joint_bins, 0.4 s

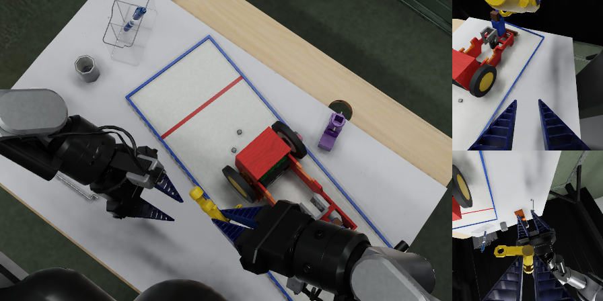R joints -63 -49 82 -104 62 -26 -138, 250 84 224, -18 78 -60, -95 3 31, 16. L joints -7 70 -46 -100 -46 -36 14, 227 166 131, 12 -82 -56, -97 -21 10, 34. Camera 146 -2 1197, 19 14 -97, 59 -81 0

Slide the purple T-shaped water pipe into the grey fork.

166 107 107 102 121 155 137 0 148 141 147 122 145 125 144 87
